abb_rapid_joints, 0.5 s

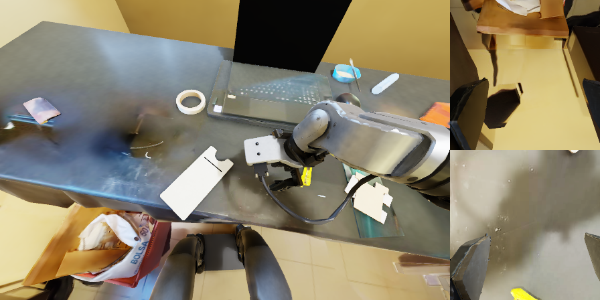R joints -63 -54 67 -10 16 50 56, 259 -120 59, -3 19 -98, 100 1 -3, 78. L joints -40 107 -99 13 10 -9 -13, 95 463 39, 6 33 -94, -98 20 1, 78. Camera 153 3 381, 45 -6 -89, -4 -100 5
T_ROB_R: MoveAbsJ [-63.5,-53.6,66.7,-9.7,15.8,49.9,55.8], vmax, fine, tool0;
T_ROB_R: g_MoveTo 78.3;
T_ROB_L: MoveAbsJ [-39.5,107.4,-98.5,13.0,10.1,-8.9,-13.3], vmax, fine, tool0;
T_ROB_L: g_MoveTo 78.3;

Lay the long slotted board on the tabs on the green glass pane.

T_ROB_R: MoveAbsJ [-74.5,-39.9,78.3,3.6,5.5,35.2,63.6], vmax, fine, tool0;
T_ROB_R: g_MoveTo 79.5;
T_ROB_L: g_MoveTo 79.8;
